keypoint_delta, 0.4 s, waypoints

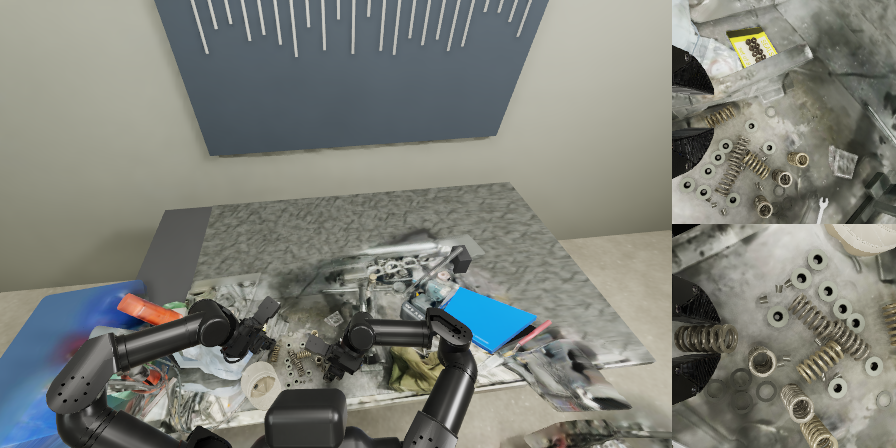R -44 1168 403, -25 96 14, 42 -3 91, 26. L -250 1000 453, 9 91 39, 81 16 -57, 30. Camera 1214, -1 71 70, 100 2 0

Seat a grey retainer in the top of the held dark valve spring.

R516507486462480524453482504 L530536498484510467500513472
